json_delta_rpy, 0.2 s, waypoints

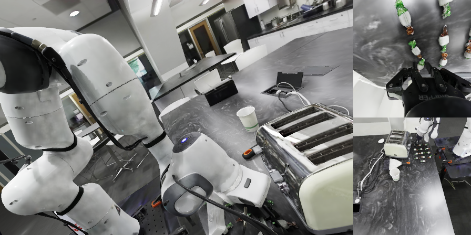R 441 -240 17, 27 -12 -95, 40 91 0, 42. Camera 309 -533 512, 13 94 -31, 84 -27 -47

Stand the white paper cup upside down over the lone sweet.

{"arm": {"position": {"x": 2.2, "y": 14.5, "z": 51.1}, "rotation": {"roll": 0.0, "pitch": 0.1, "yaw": 0.0}}}
